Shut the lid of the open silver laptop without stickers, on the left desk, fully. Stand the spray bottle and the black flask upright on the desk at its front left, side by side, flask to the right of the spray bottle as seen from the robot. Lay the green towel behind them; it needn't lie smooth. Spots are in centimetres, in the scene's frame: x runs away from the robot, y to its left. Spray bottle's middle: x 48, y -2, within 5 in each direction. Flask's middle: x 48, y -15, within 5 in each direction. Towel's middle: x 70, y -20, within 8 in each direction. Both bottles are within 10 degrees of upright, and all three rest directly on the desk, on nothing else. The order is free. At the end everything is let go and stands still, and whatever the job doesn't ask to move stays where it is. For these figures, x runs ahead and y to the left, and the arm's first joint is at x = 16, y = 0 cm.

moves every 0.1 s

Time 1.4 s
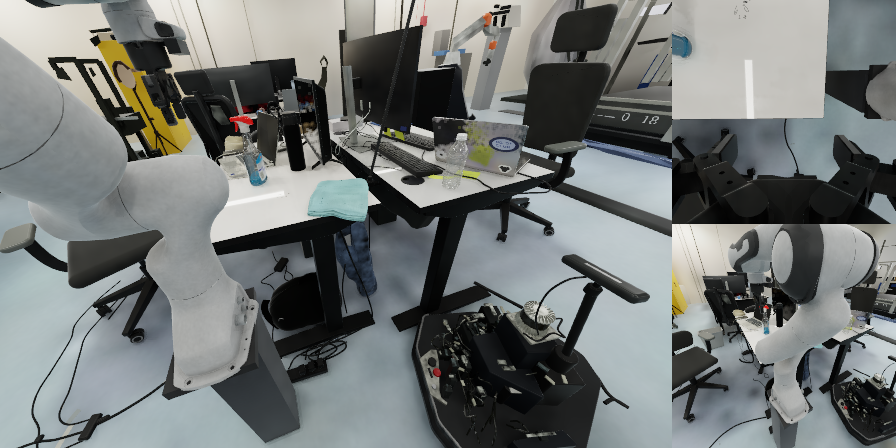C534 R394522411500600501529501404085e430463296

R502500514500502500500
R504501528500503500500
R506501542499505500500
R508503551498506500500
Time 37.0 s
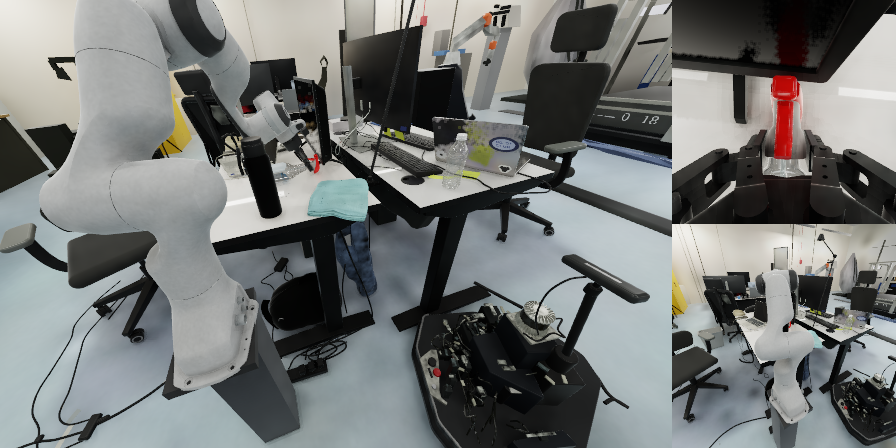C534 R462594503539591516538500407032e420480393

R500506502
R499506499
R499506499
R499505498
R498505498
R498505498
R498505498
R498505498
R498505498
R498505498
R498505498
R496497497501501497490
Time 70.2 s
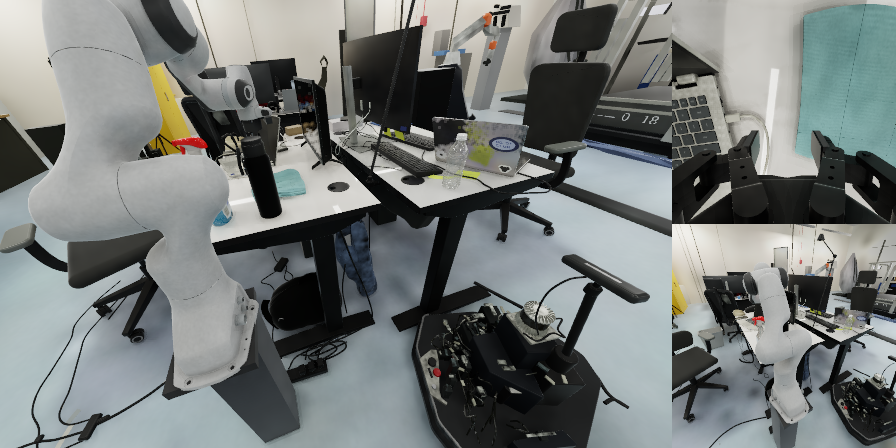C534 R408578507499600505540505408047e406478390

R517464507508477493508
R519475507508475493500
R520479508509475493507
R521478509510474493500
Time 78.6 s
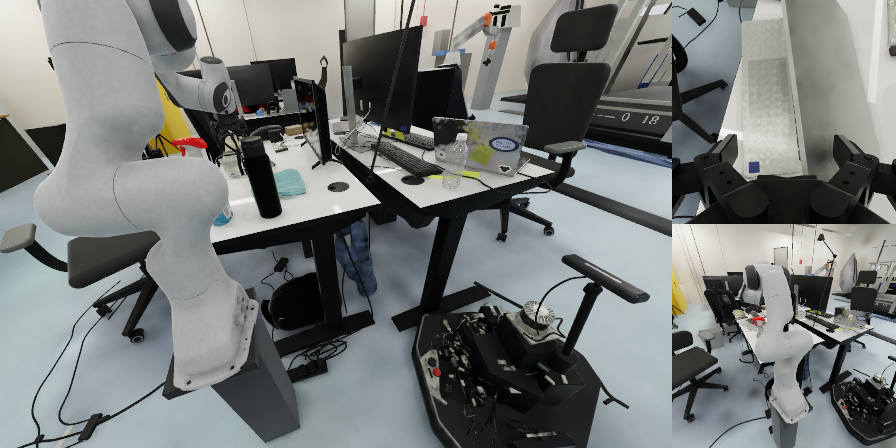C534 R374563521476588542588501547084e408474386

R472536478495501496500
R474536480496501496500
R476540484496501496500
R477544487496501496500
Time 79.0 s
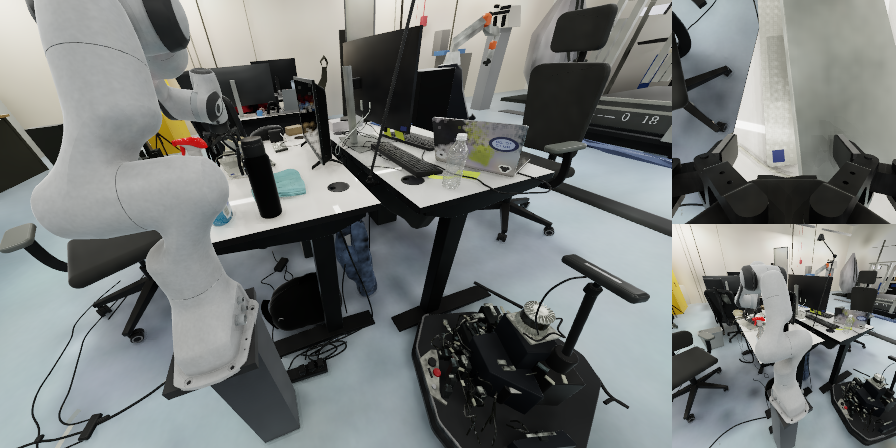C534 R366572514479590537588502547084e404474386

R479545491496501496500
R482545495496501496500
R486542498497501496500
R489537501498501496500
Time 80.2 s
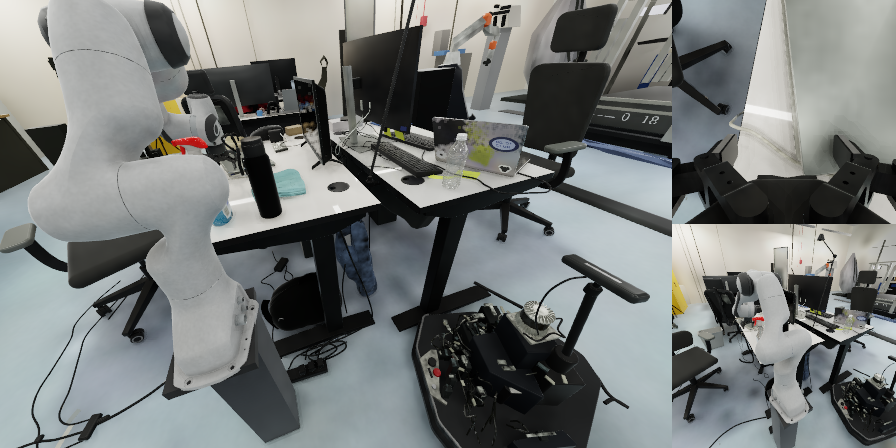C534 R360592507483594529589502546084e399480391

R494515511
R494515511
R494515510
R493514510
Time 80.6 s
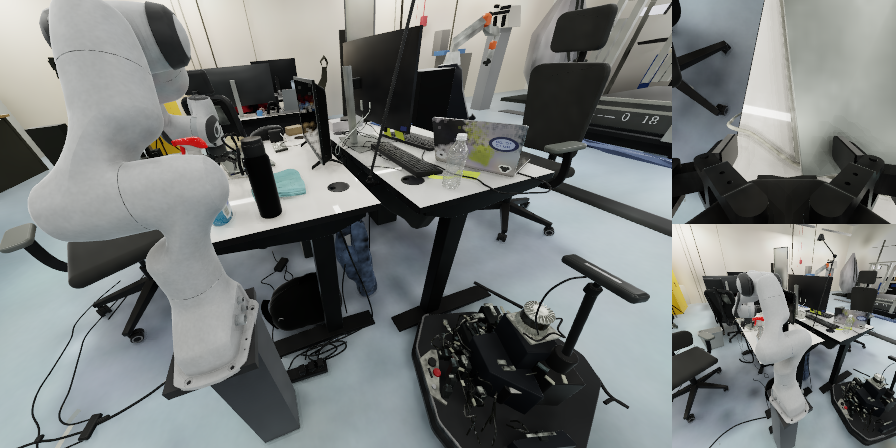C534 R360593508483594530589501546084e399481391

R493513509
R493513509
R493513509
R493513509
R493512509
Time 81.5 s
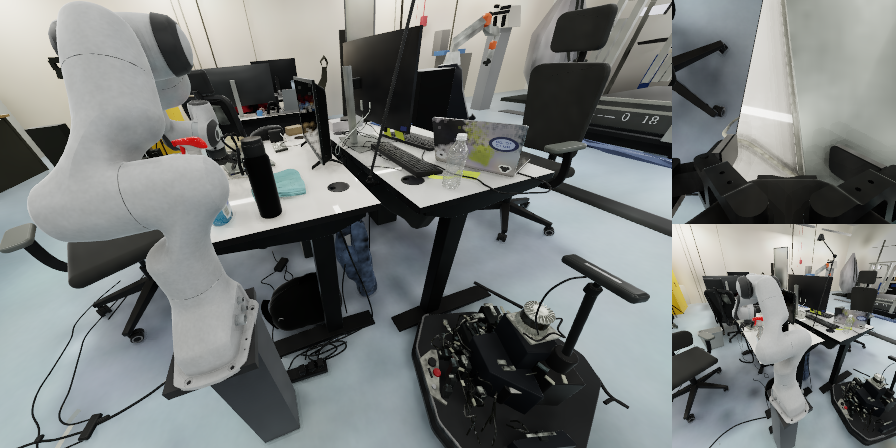C534 R359597510484594530589500546084e398484393

R499497501
R500497501
R500498501
R501481499
R501464498
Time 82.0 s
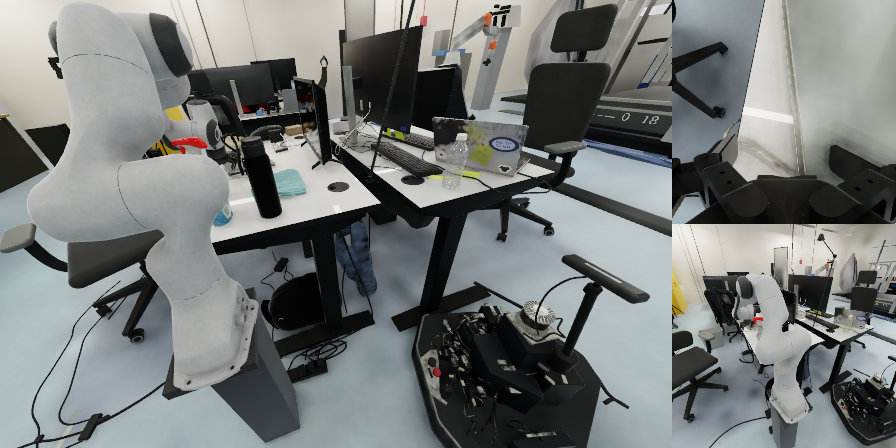C534 R358596510484594531589500546084e398484393

R507442494498500499500
R514423487495501498500
R526414479491502496500
R526432480492502496500
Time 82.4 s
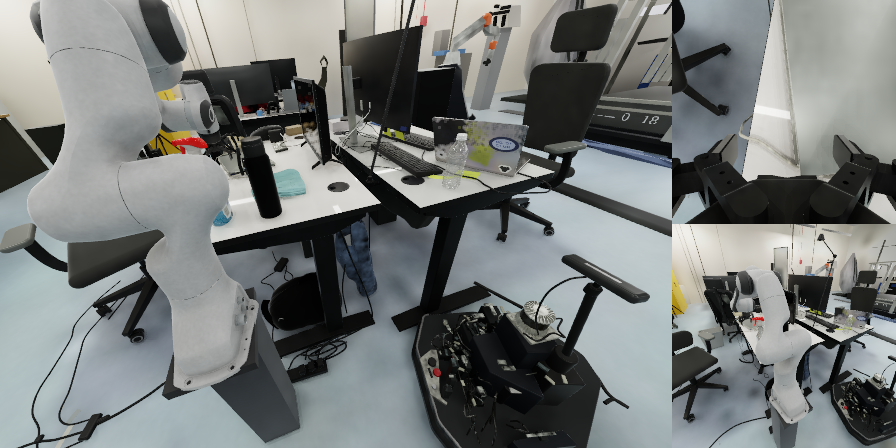C534 R359579510486595528589500545084e399478388

R533435476490503495500
R538439473488504494500
R543434470485505493500
R543433471486505494500
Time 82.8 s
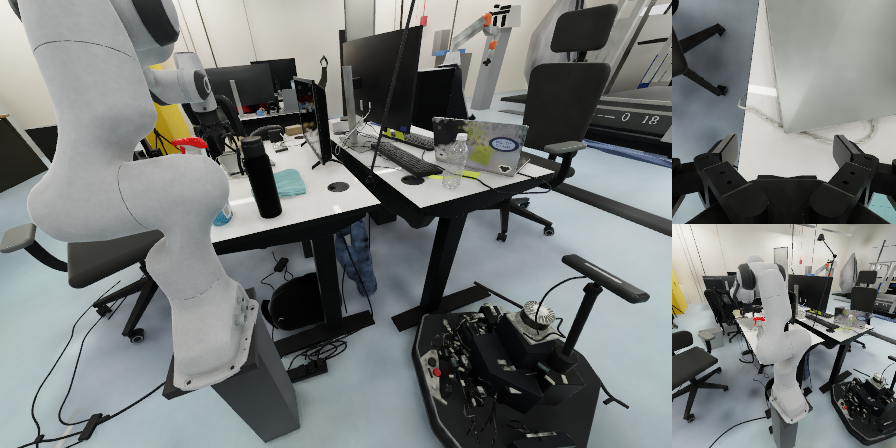C534 R367562504492598517591500542084e402472382

R540435473487505494500
R529454479491503496500
R519473485495502498500
R511488489497501499500
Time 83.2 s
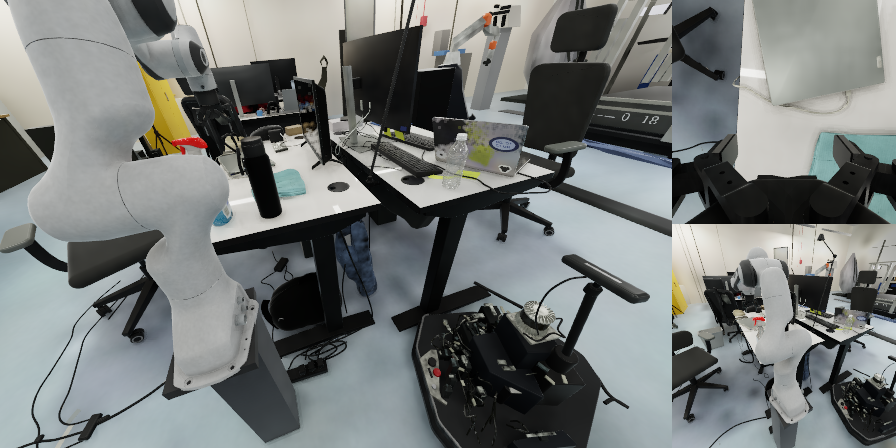C534 R374549501496599510592500539084e405469379

R508495490
R508495490
R508495491
R507495492
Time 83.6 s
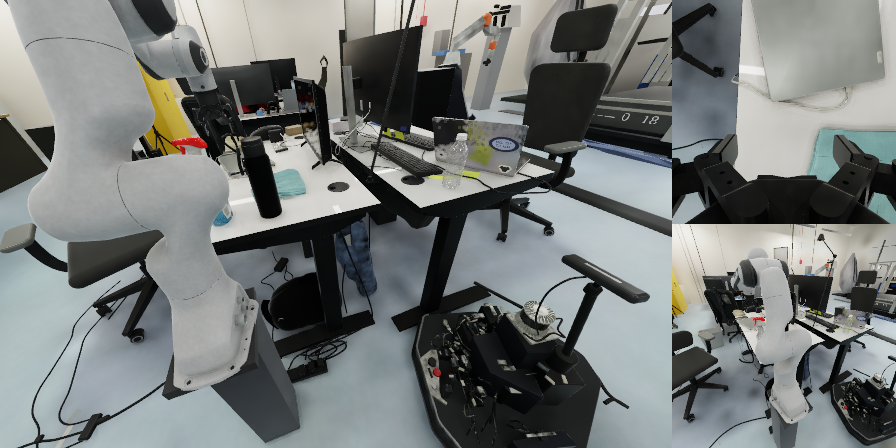C534 R375550500497600508592500538084e405469379

R506494494
R504494495
R502496495
R500499496
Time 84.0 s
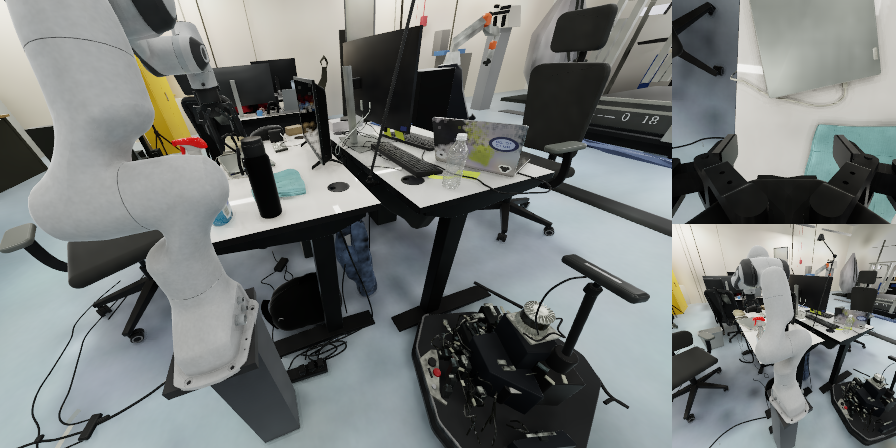C534 R376548499497600508593500538084e405468378

R499501497
R499502498
R499502499
R498501500
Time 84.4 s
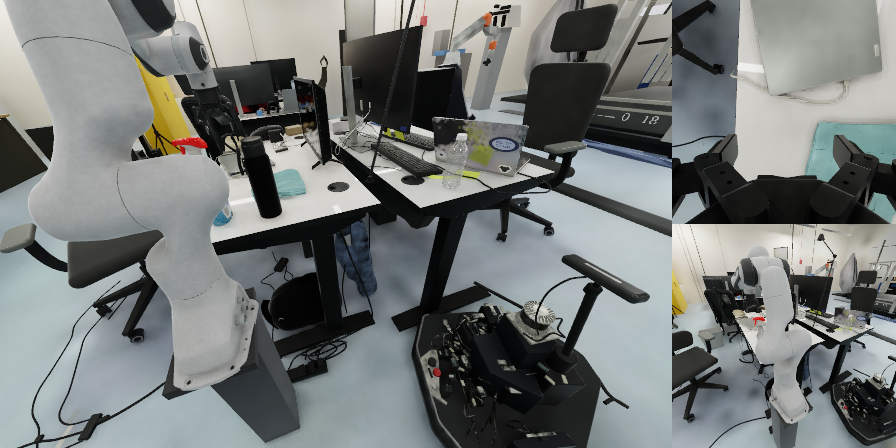C534 R376548498497600507593500538084e406468377

hold
R499500502
R500500502
R500500502
R500500502
R500500502
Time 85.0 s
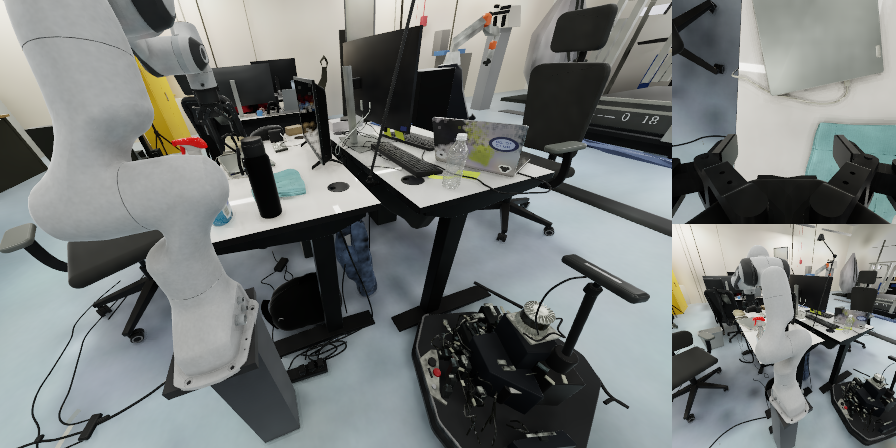C534 R376548498497600508592500539084e406468377

hold
hold
hold
hold
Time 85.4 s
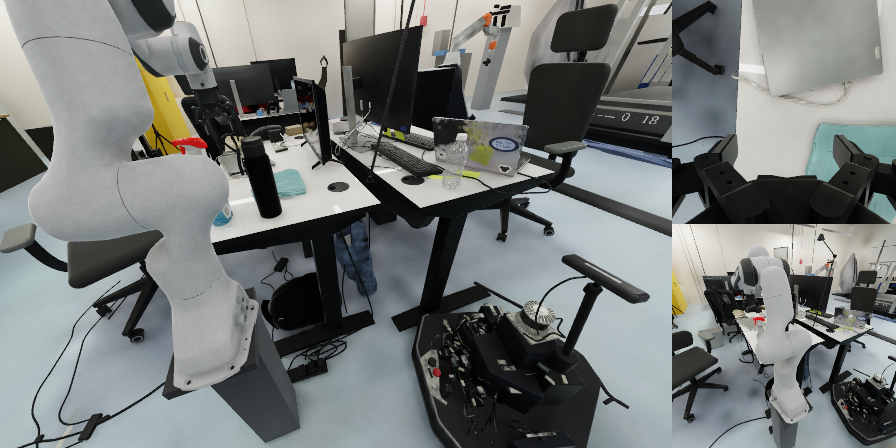C534 R376548498497600508592500539084e406468377

hold
hold
hold
hold
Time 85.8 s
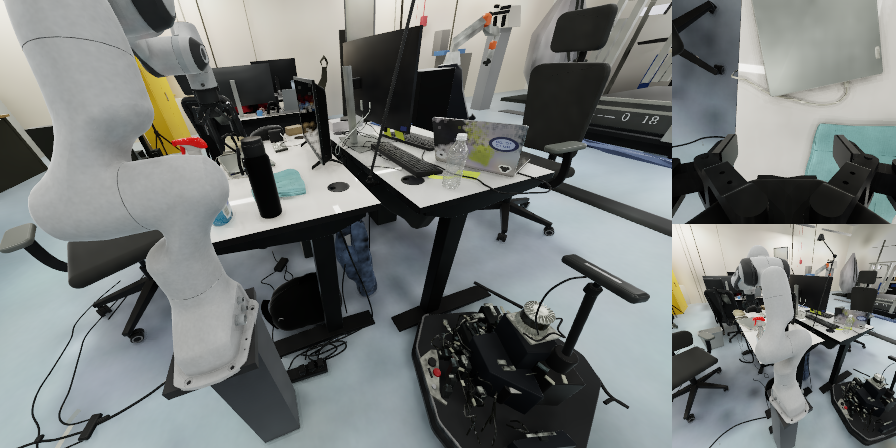C534 R376548498497600508592500539084e406468377

hold
hold
hold
hold
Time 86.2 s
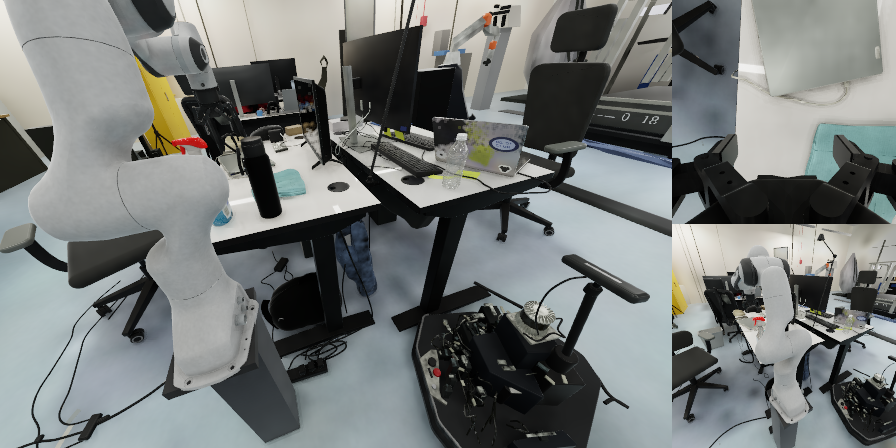C534 R376548498497600508592500539084e406468377

done
